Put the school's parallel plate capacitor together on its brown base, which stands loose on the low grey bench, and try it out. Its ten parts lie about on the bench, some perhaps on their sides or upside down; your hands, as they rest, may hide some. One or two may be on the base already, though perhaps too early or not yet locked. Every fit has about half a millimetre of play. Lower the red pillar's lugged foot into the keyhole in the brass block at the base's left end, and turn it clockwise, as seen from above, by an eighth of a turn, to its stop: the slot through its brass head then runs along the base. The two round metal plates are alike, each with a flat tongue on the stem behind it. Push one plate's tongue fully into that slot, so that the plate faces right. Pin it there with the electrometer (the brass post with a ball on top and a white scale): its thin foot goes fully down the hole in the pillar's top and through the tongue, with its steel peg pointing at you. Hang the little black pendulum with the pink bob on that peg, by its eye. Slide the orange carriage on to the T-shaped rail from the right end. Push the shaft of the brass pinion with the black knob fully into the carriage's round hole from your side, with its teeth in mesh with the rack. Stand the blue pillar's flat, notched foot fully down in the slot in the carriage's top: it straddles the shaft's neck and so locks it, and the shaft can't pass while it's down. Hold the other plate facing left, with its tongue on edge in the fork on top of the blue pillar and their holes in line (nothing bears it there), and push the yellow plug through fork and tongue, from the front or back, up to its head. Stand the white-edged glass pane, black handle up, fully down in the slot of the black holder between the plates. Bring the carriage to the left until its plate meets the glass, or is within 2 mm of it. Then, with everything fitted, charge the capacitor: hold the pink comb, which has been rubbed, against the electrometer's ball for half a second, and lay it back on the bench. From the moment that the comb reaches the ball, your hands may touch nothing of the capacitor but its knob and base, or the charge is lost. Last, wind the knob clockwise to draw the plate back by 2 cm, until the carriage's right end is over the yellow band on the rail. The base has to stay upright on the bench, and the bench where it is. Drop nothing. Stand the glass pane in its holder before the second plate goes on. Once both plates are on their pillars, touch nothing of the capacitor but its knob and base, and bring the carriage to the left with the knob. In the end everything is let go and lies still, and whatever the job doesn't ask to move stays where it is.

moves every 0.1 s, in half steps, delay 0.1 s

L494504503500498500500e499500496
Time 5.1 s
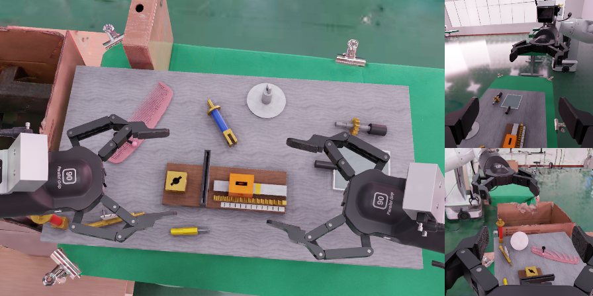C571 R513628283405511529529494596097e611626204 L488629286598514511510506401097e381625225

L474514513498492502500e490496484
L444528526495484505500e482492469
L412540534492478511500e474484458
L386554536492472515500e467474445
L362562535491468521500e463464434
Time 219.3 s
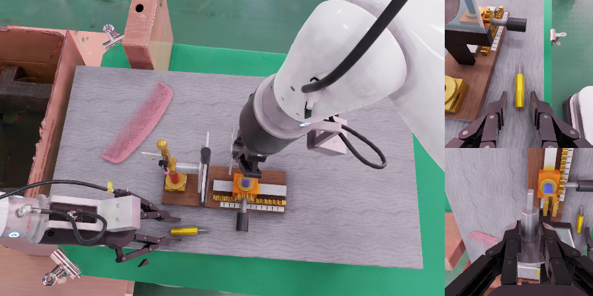C571 R507668305484598514490512401020e560562253 L480704280577564502503500400031e380610236

L504504499500500498469
L500504498500500500481
L500502500500500500490
L500502500500500500490
L498502500500500500490
L498486500
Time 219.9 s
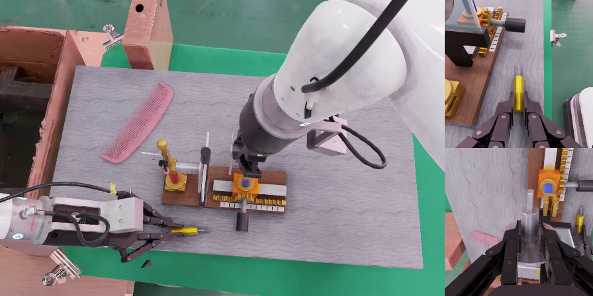C571 R507668305484598514490512401020e560562253 L481704280577563502503500400011e380610236

L500468500
L502454502
L500452502
L498470502
L498488502
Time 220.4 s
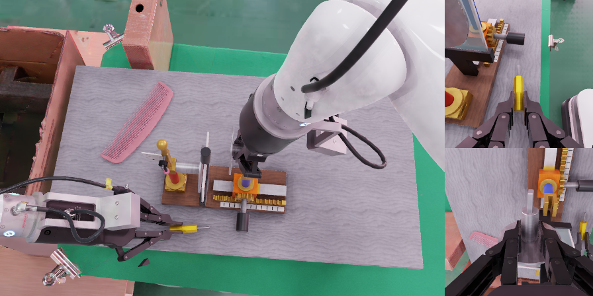C571 R507668305484598514490512401020e560562253 L481697280577563502503500400011e379607235

hold
hold
L508486499489494490490
L514472498478488481490
L523468495475484476490
L523470491473486476490
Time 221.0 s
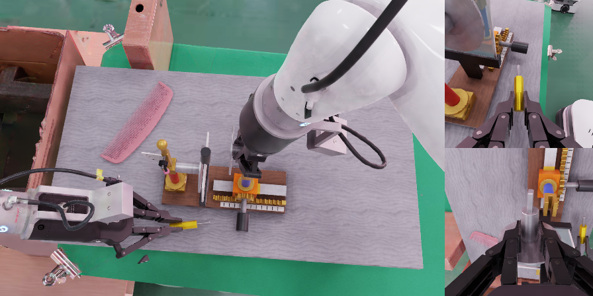C571 R507668305484598514490512401020e560562253 L482693281582557502509491401012e379608235

L521472491473486476490
L523472493475486474490
L523476493475486474490
L523478493475484476490
L523478493475484476490
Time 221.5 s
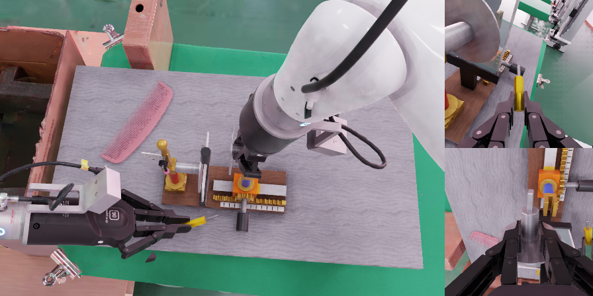C571 R507668305484598514490512401020e560562253 L486687280592539503518466408012e382616235

L519480495473484476490
L521480495473486474490
L523480493475486474490
L523480493475486474490
L519482495475484476490
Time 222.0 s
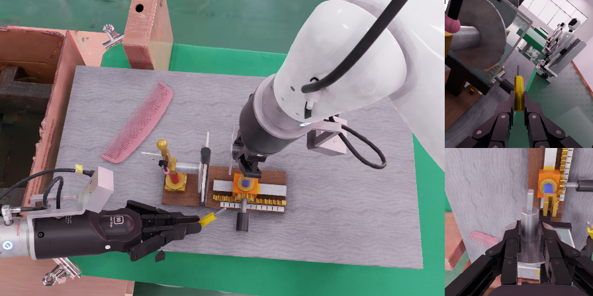C571 R507668305484598514490512401020e560562253 L490682279597521510520442421012e385625231

L521482497475484476490
L519484497475484474490
L519484497475484474490
L519484495473486474490
L519484497473486476490
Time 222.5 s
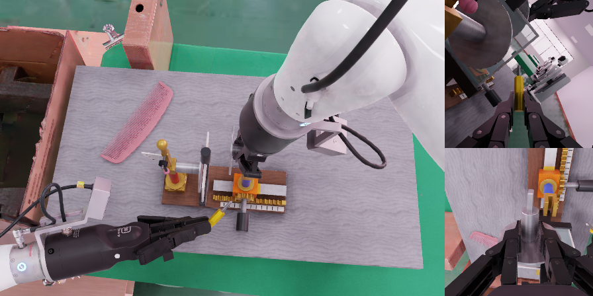C571 R507668305484598514490512401020e560562253 L494679279598503521516423439012e388635225

L520486499475484476490
L518488499475484476490
L516490498475484474490
L516488498475484474490
L519488497473484476490
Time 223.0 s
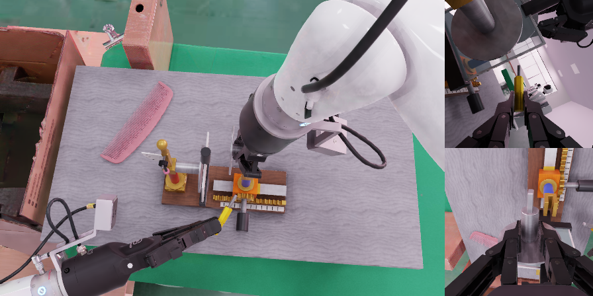C571 R507668305484598514490512401020e560562253 L499676278593489535505409459012e391643217

L516490498473484476490
L514492500475484476490
L516494500475484476490
L516494498475484474490
L516496498473484474490
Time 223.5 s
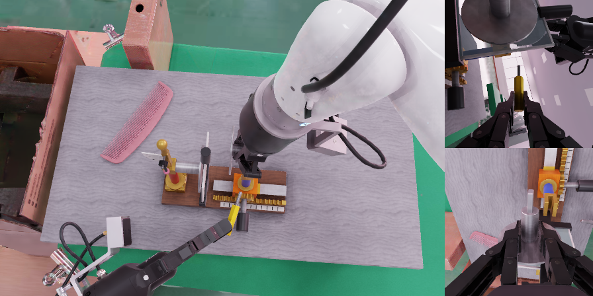C571 R507668305484598514490512401020e560562253 L503674278584481551489403480012e395650206

L516496498473484476490
L516502500475484476490
L514506500475484476490
L513502508482488481490
L508498515489492490490
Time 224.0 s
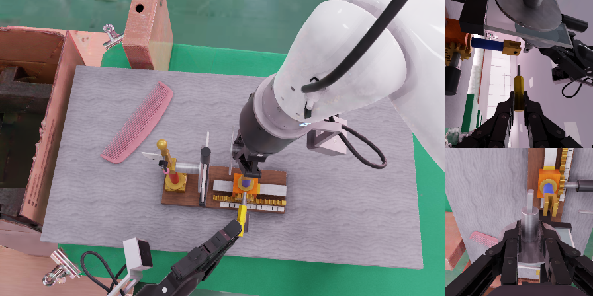C571 R507668305484598514490512401020e560562253 L507675278572477566471404499012e403656196

L503498521495494495490
L501500518495496495490
L501500518495496495490
L502496514497498495490
L500496512
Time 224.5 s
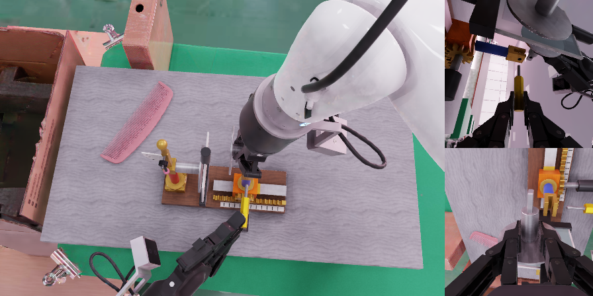C571 R507668305484598514490512401020e560562253 L508675281568478570467406503012e405658195

L500498514
L501496510
L501496504
L500496502
hold
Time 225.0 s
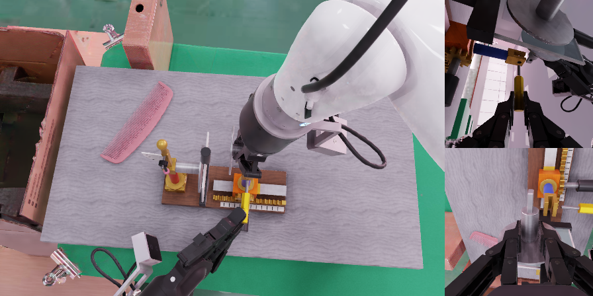C571 R507668305484598514490512401020e560562253 L508675283568478570466406503012e406658196

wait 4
L499500504
L499500506
L499502506
L501502504
hold
L502500502
L499500504
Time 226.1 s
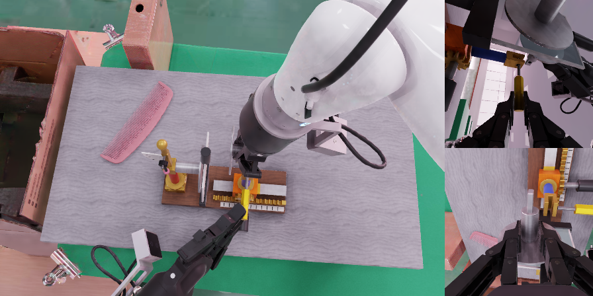C571 R507668305484598514490512401020e560562253 L508675284568478570466406503012e406658197

hold
L500500502
L500502502
L499502504
L501500504
L501500504
